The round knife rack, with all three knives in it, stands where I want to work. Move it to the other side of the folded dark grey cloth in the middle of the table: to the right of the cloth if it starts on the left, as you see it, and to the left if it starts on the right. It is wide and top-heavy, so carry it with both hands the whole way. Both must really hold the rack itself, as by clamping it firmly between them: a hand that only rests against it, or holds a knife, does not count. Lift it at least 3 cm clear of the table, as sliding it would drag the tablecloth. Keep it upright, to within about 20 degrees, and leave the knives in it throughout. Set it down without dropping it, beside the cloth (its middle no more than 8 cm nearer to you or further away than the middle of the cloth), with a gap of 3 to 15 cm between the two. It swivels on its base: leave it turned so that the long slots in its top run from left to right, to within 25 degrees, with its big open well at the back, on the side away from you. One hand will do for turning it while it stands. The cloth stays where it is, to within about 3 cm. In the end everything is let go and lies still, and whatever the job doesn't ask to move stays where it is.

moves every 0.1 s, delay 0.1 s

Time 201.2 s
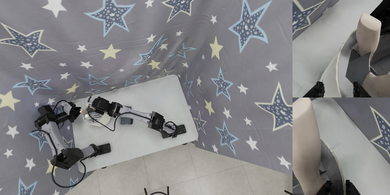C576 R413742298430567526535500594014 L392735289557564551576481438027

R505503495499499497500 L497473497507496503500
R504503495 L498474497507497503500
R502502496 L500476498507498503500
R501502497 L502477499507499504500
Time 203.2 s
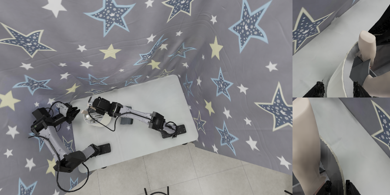C576 R414742297432569524534501594014 L391727288553562558580487442027

hold
hold
hold
R500500501500500500514
R500499502500500500511
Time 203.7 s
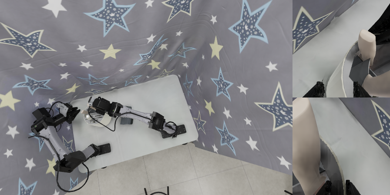C576 R415742297432569524534501594017 L391727288553562558580486442027

R499498502500500501505
R498498501
R497498502
R497497502
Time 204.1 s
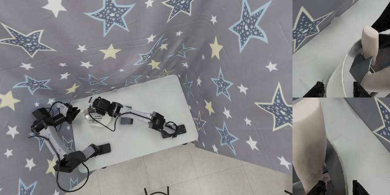C576 R415743296433571523534501594025 L391727288553562558580486442027

R497497502
R497497502
R497497502
R497497502
R497498502
R498498502
R498498502
R498498502
R498498502
R500497500497500502500
R502497498492500502500
R505494498490500503500
R507492497489500503500
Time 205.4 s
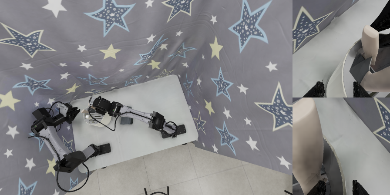C576 R415743297432570522534503594025 L391727288553562558580486442027

R510489495490500502500
R515486496492500501500
R522480496495500500500
R530474497497500500500
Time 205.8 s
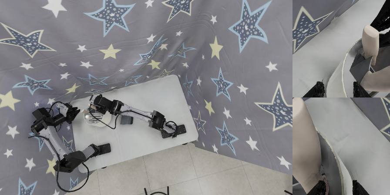C576 R416743296431571515532511594025 L391727288553562558580486442027

R540467499
R547461502
R543464504
R534470503
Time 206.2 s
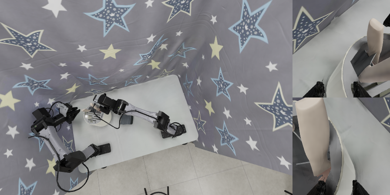C576 R424738296431571513532514594025 L391727288553562558580486442027

R521477497
R516483493
R514483492
R515479492
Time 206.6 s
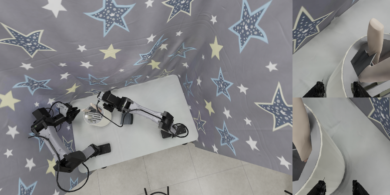C576 R430736299433572515535514593025 L391727288553562558580486442027

R514474492501499503500
R513474492501499504500
R511476493501499503500
R509479494501499503500
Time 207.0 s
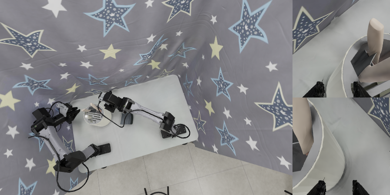C576 R433735298433573515535513593025 L391727288553562558580486442027

R507481495501499503500
R506481495501499503500
R506481495501499503500
R506481494501499503500
R505482495501499503500
R503486496
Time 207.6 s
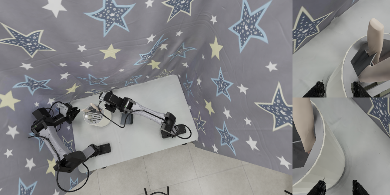C576 R434732298432572515535513593025 L391727288553562558580486442027

R501494497
R499501498
R498502498
R498502499
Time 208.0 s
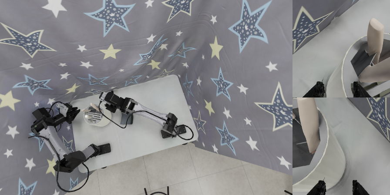C576 R435729297431571516535513593025 L391727288553562558580486442027

R498502499
R498501500
R498501500
R498501501
R498501501
R498501501
R498501500
R496500491501500501475
R492499482503499502475
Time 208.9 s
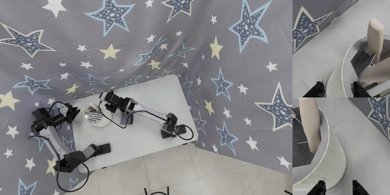C576 R435729297431571515534514593017 L391727288553562558580486442027

R488500470504499503492
R485500461506499505500
R490497473505501505500
R489491477507503508500
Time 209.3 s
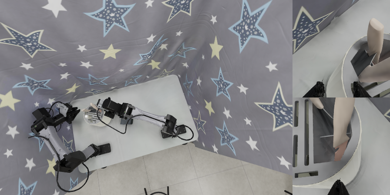C576 R431733285431572511527512596000 L391727288553562558580486442027

R487485479508504511500
R490486486507505511500
R484492481508502511500
R480498483509502512500
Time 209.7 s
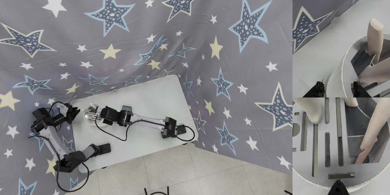C576 R428735276429569513524507597000 L391727288553562558580486442027

R483497488509502511500
R482499493509501511500
R481501500509501511500
R485506505508502510500
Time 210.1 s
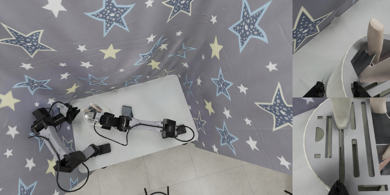C576 R424737270424563514521503598000 L391727288553562558580486442027

R489513505506503507500
R492516504505503505500
R493515504504503504500
R494513503503503503500
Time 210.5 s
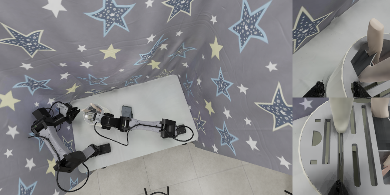C576 R422740271421559516521501598000 L391727288553562558580486442027

R496514503503503502500
R499512506502502501500
R502510508502502501500
R505509511
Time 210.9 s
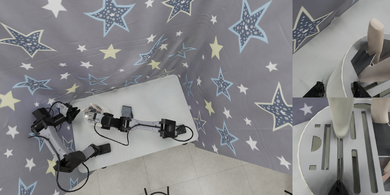C576 R421740271419556517521500598000 L391727288553562558580486442027

R507509513
R509509515
R510509516
R511509516
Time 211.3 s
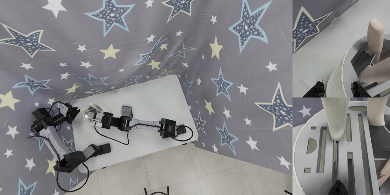C576 R421740273418555517520500598000 L391727288553562558580486442027

R510509515
R510509516500503498500
R510509517500503498500
R509509516501503498500
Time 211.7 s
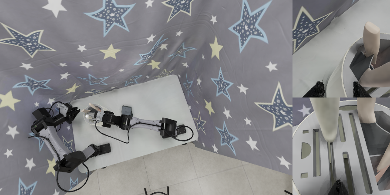C576 R421740274418555515519501598000 L391727288553562558580486442027

R509509513501503498500
R508509510501503498500
R508509507501503498500
R507509506501503498500
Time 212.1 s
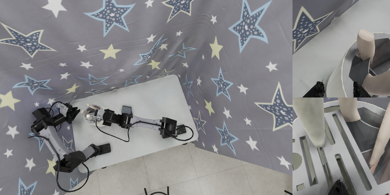C576 R422740277418555516519501598000 L391727288553562558580486442027

R507509507501503498500
R507509506501502498500
R506509505500502497500
R506509503500502496500
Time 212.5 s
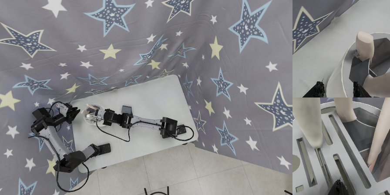C576 R422740278417553516520501598000 L391727288553562558580486442027

R504509501500502496500
R504509500500501496500
R504509500500501496500
R503508499499500497500
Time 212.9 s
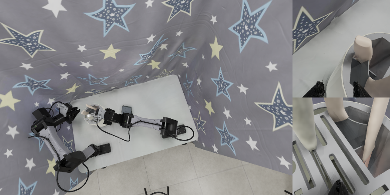C576 R423740279417553518521500598000 L391727288553562558580486442027

R503508498499500497500
R503507498
R502507498
R502507498
R502506499
R502506499
R502506499
R502506498
R502506498
R502506499
R502506499
R502506499
R501506499
R501505499
R501505499
R501505499
R501505500
R501505500
R501505499
R501505499
R501505499
R501500500
R501495499
R503487499
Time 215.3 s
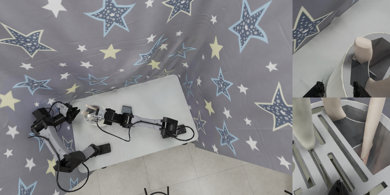C576 R423740279417553519522500598000 L391727288553562558580486442027

R505479498
R504480499
R502480499
R498480499501500504500
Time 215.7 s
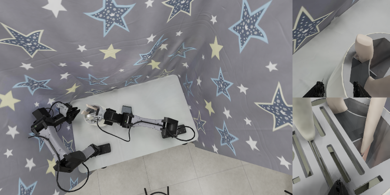C576 R425740278420558518522499598000 L391727288553562558580486442027

R496479500501500505500
R495479501501500505500
R496479501501500505500
R495480501501500505500
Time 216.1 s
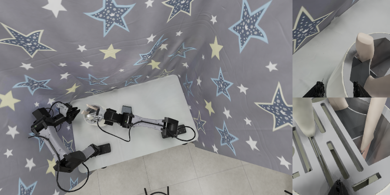C576 R426740278421559518522499598000 L391727288553562558580486442027

R494480501501500506500
R493480501501500507500
R493480501501500507500
R492481501502500507500
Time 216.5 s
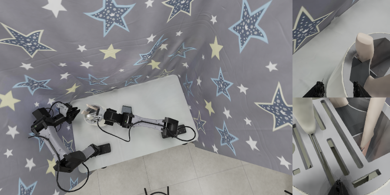C576 R426740278422561518522499598000 L391727288553562558580486442027

R493482501501500507500
R493482501501500507500
R493483502501500507500
R493483501501500507500
R493483501501500507500
R493483501501500507500
R493484501501500506500
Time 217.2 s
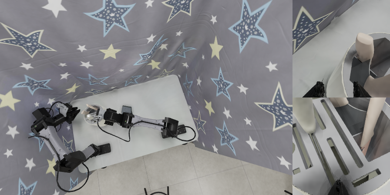C576 R426739278422561518522499598000 L391727288553562558580486442027

R494485501501500506500
R496489501501500504500
R499495500
R500498500
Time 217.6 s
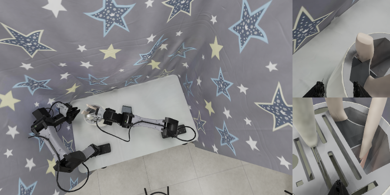C576 R425736278420557518522500598000 L391727288553562558580486442027

hold
hold
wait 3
R509493498500500500540
R517487497500500500540
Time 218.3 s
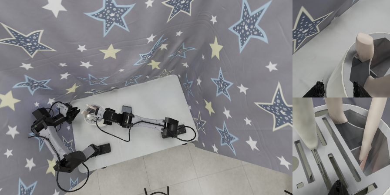C576 R425735278419556518522500598007 L391727288553562558580486442027

R529483494500500499540
R538488493499500497540
R534504494499500493540
R532518494498500490528
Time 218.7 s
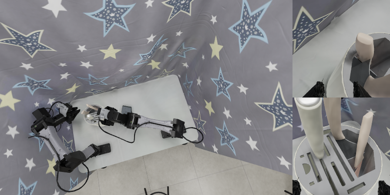C576 R431721277414548519522500598074 L391727288553562558580486442027

R528527494498500488512
R528532495498500487500
R525527495498500489500
R521523497498500491500
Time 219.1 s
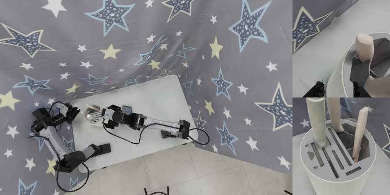C576 R438719276415549519522500598094 L391727288553562558580486442027

R518524497498500491500
R516526497498500490500
R515528496498500490500
R515527497498500490500
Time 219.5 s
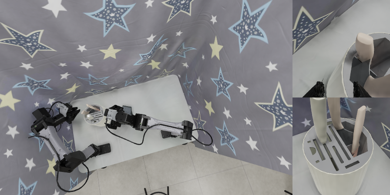C576 R442717275415548519522500598094 L391727288553562558580486442027

R516527497498500490500
R515526498498500491500
R512527498499500491500
R509528498498500491500
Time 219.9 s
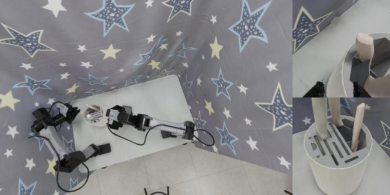C576 R445716275415549519522500598094 L391727288553562558580486442027

R506529498498500490500
R506530499498500490500
R506529499498500490500
R505528499499500491500
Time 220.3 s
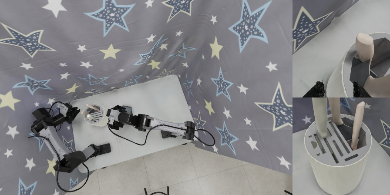C576 R445717274415549519522500598094 L391727288553562558580486442027

R504526499499500492500
R503520500499500494500
R501511501500500496500
R499505501
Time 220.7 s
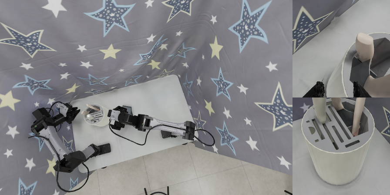C576 R447722274418555518522500598094 L391727288553562558580486442027

R498504500
R497503500
R497502501
R498502501
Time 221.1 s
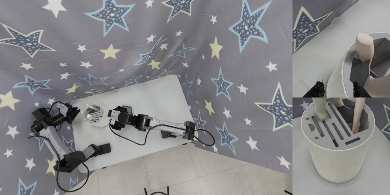C576 R447723274419556518522500598094 L391727288553562558580486442027

R498500501
R499498500
R499497501
R499497501
R499498501
R499498500
R499497500
R499497500 L497489496499497501509
R499497501 L494478493499494502509
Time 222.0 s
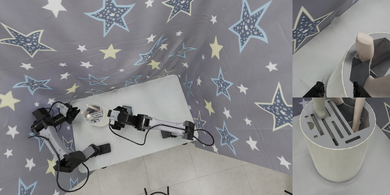C576 R447724274419556518522500598094 L391727288553562558580486442029

R499497501 L492469487498487504505
R499497500 L494466480496480505500
R499497500 L499470473494476505500
R499497500 L501471469494473505500
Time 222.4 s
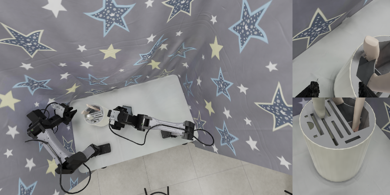C576 R447724274420557518522499598094 L387721286542565563587491451035

R500497500 L500474469494472505500
R499497500 L498479469493471505500
R499497500 L497484469493472504500
R500497500 L498486471494475504500
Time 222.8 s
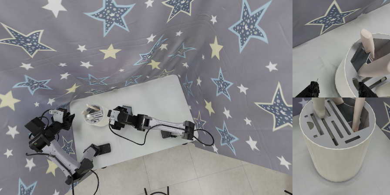C576 R447724274420557518522499598094 L387714278522570568596495474035

R499497500 L499488474495479504500
R500497500 L500490480497484503500
R500498500 L501492483498488502500
L502492485499491502500
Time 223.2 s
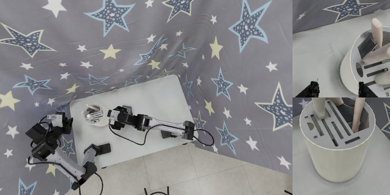C576 R447724274419556518522499598094 L386712271507574567600497493035

L503492486500493502500
L503491486500494503500
L504490486501495503500
L503490486501495503500
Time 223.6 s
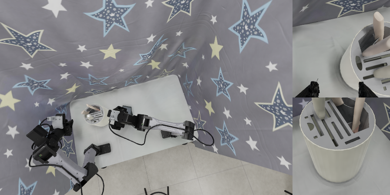C576 R447724274419556518522499598094 L387712268504575566600497498035

L503490487501495503500
L502491490501496503500
L502492493501497503500
L501492494502497503500
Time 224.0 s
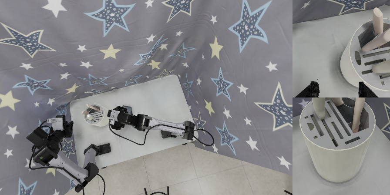C576 R447724274419556518522499598094 L388711266502576565600497500035

L501492495502497503500
L501492495502497503500
L501492495502497503500
L501493496502498502500
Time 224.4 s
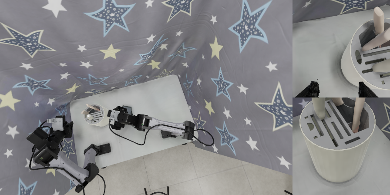C576 R447724274419556518522499598094 L388711265501576565600498501035

L501495498
L500499499
hold
hold
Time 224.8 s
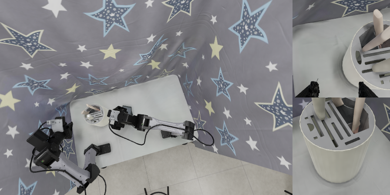C576 R447723274419556518522499598094 L388709264499574567600500502035

hold
hold
hold
hold
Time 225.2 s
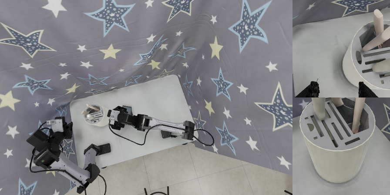C576 R447723274419556518522499598094 L388709264499574567600500502035

hold
hold
hold
hold
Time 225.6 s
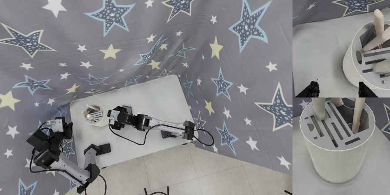C576 R447723274419556518522499598094 L388709264498574567600500502035

hold
hold
hold
hold
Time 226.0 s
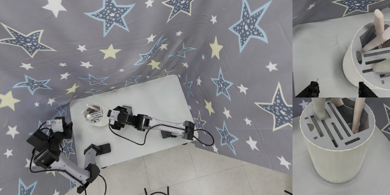C576 R447723274419556518522499598094 L388709264498574567600500503035

done
